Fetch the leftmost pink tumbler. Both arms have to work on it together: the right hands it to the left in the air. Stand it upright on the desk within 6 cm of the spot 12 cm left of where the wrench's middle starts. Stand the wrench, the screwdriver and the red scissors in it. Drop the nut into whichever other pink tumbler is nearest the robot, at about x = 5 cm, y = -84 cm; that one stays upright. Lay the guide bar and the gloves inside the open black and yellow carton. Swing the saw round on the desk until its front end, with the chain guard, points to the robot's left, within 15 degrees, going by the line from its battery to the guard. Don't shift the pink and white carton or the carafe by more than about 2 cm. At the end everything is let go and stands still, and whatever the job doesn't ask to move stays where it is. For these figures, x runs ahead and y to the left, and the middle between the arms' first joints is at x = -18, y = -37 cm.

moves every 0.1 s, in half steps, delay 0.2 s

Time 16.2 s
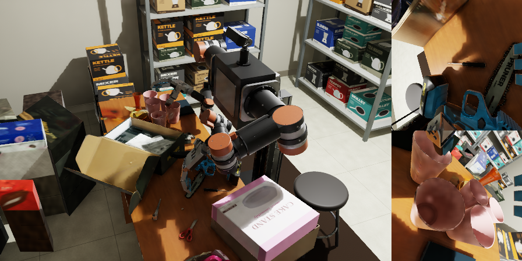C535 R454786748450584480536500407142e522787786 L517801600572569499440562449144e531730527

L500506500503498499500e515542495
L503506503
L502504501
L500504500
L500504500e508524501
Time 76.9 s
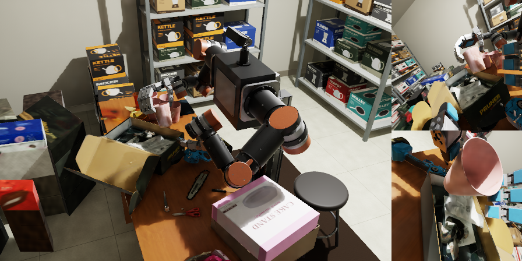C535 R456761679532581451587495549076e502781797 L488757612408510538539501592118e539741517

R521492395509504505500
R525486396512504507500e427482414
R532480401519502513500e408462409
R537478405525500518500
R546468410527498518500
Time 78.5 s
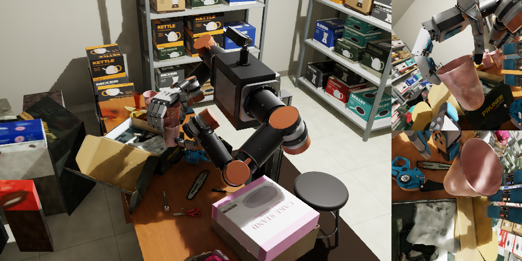C535 R473752627509598485590499543076e474763735 L483758614408510538539501592118e537741521

L459504519
L459504519e480506554
L479506516501498498481e491518543
L501506515503498499481
L507510511500500500487
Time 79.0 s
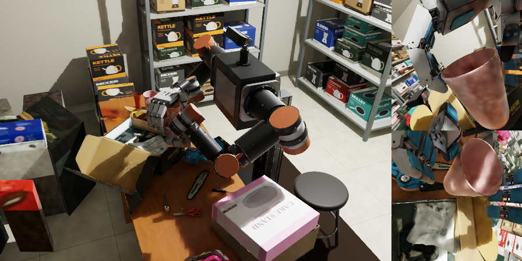C535 R473752627509598485590499543076e474763735 L471759619408510538538501592109e531740533

L507510511500500500485
L504506506500500500483
L502502501500502500484e500510511
Le501508509
L501500503500500500505
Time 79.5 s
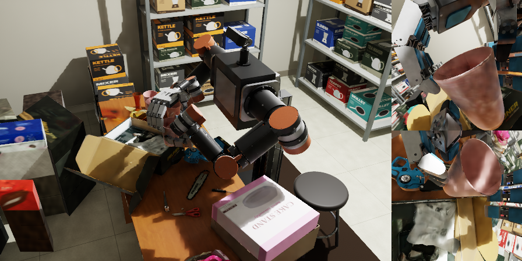C535 R473752627509598485590499543076e474763735 L472761621408510538538500592070e531742535

hold
hold
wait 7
R500500500500500500520
R500500500500500500520
R500500500500500500506
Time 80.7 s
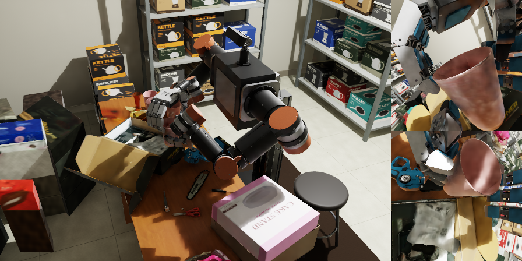C535 R473752627509598485590499543079e474763735 L472761621408510538538501592068e531743536

hold
hold
hold
R502500505500500500522
R503502510500500500522
R505504510500500500524
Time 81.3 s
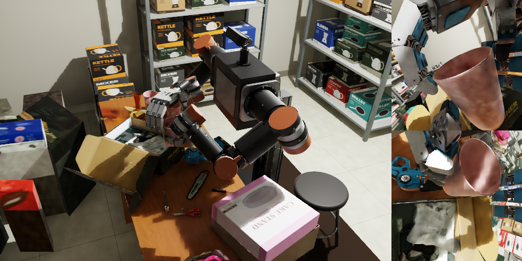C535 R473752628509598485590499543094e474763735 L472761622408510538538501592068e531743536

R505504510500500500518
R498476506500500500508 L498500499500500500506e502512511
R493450502 L498500499500500500506e502514513
R472474519492504499500 L511500457503492499505
R451510540485508499500 L521500414504486499505
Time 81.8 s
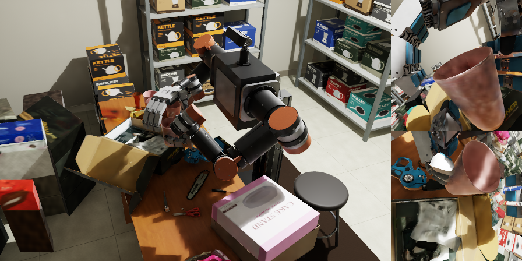C535 R473749630509599485590499543123e474764738 L472761622408510538539501592069e532745535

R452548557483510500500 L505494398506480502505
R459570566480512501500 L487490389508476503506
R457574576489506502500 L484488392508474503506e552498417
R453558581494498504500 L485490390506472500500e556490416
R448546585500494506500 L494494387503468497500
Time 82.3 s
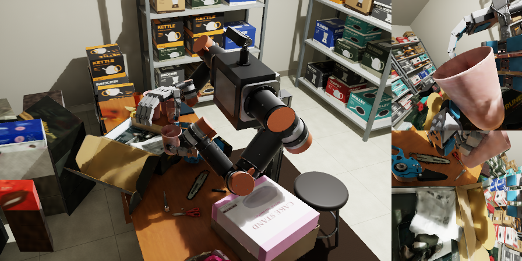C535 R462755643506595469593506536126e478774757 L473759599403508523523494597068e543749518

R447540587505490510500 L501498387505464493500
R449528592505492508500 L519520407501462485500
R454522596508492507500 L532540424495460479500e586352393
R462516597509494505500 L521554414490470488500
R467510601509498503500 L506560408489480496500
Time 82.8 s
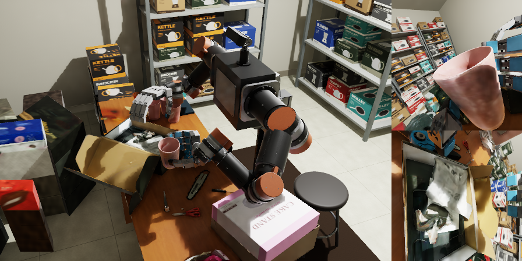C535 R449765666502595470589512544126e483775788 L475760572402517490488489599068e561740495

R476504602512498502500 L498568418492486497500
R480502601515498501500e509438593 L492568418493488502500
R483500594515498501500 L489568419495490502500
R483498587512500502500 L489568419494492504500
R491500548506500502500 L487570419492492504500
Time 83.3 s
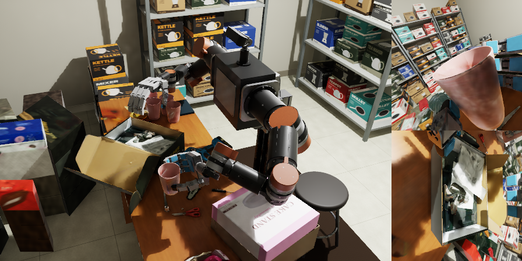C535 R443767693501598480587509549126e487765812 L475777548406518470469496595068e575731486

R497502509 L488572421493492502500
L487572425495492502500
L487572425494494504500
L492574446
L495574468498498499500
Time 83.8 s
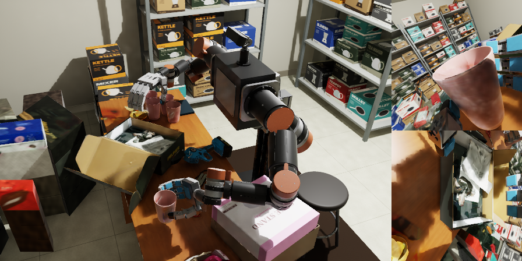C535 R441767702500599484587508549126e490760819 L471796524408511461461500592068e579738487

L498542489e499546519
L501512503
L501502504
L501502504
L500502506
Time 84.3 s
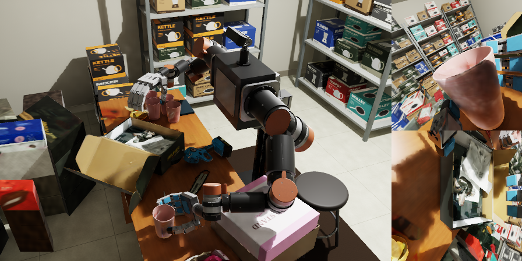C535 R441767702500599484587508549126e490760819 L470807518409510459459501591068e578746490

L500502506
hold
hold
hold
hold
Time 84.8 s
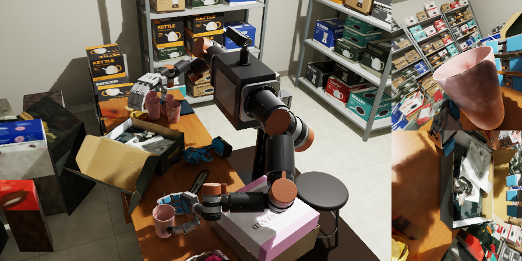C535 R441767702500599484587508549126e490760819 L470807518409510460460501591068e578746491

L500504500503500499500
L499508497503500497500
L499508497502500494500
L498508499504500495500e496524511
L498506499e499528515
L498506499501498498500
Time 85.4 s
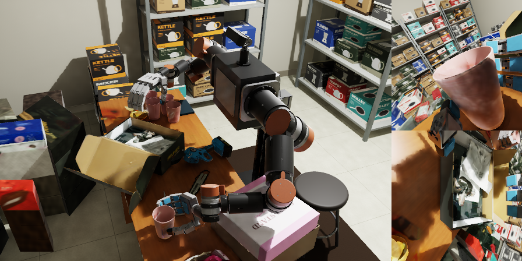C535 R441767702500599484587508549126e490760819 L470808518409514460460500592068e577747492

L500506500501500496500
L500504500
L498504499e502520511
L499504502e504526512
L499504502500498500505
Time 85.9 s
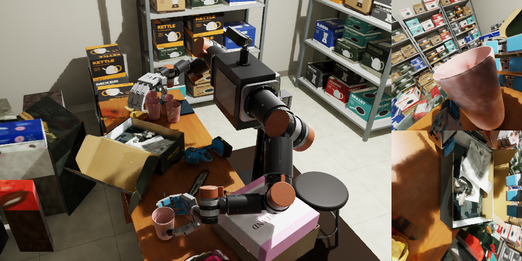C535 R441767702500599484587508549126e490760819 L470810517410517460460500592068e576751494

L500504500
L500506500
L500506500
Le500522513
L500504500e501524515
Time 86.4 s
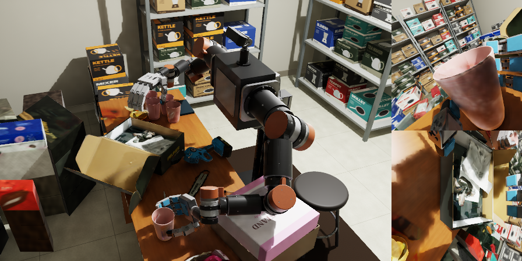C535 R441767702500599484587508549126e490760819 L470811518410516460459500591069e576754495

L500504500
L500504500
L500504500
hold
Le500512506
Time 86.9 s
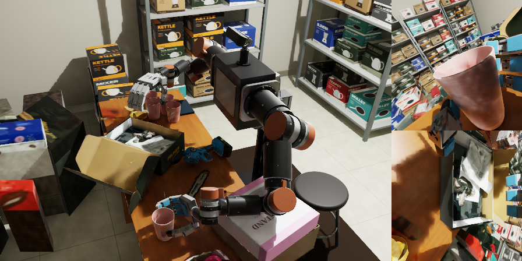C535 R441767702500599484587508549126e490760819 L470812518410516460459500591068e576757497

Le500512506
hold
hold
hold
L501496498494502498529
